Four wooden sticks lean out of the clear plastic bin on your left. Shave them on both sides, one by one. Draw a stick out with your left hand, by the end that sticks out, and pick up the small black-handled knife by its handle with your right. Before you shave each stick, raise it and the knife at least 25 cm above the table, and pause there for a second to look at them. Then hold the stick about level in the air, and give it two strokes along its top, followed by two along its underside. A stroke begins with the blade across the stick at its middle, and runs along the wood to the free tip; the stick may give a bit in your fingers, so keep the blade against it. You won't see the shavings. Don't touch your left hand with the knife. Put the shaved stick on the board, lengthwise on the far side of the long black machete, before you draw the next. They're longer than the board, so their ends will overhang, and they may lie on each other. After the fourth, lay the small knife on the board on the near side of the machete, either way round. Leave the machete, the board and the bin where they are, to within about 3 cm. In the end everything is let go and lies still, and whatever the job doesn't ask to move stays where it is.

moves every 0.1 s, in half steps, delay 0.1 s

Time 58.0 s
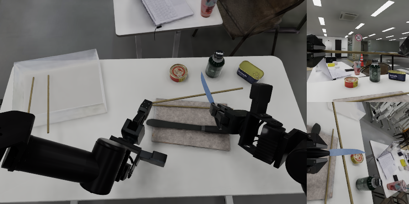C562 R552676340463560571592535518020e604647225 L498675344541500591500600500007e421614282

R578506514
R579506512
R578506511
R578506514
R578506514
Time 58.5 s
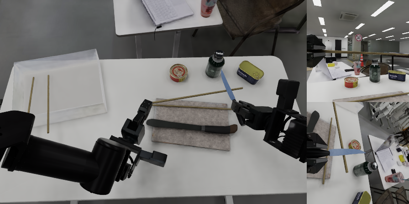C562 R570677343463560571592535518020e611640224 L498675344541500591501600500007e421614282

R578504514
R578502514
R554516509501502493490
R531528506503502486490
R479524493503500480490
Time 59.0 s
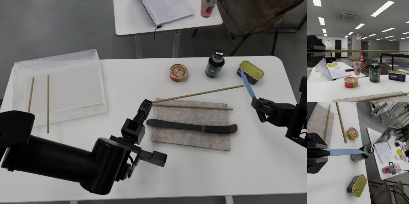C562 R586680346466561572593531517020e615636225 L498675344541499591501600500006e421614282

R446512488503500477490
R421502485504498479490
R422502484503498477490
R422500484504498479490
R422498486504498479490
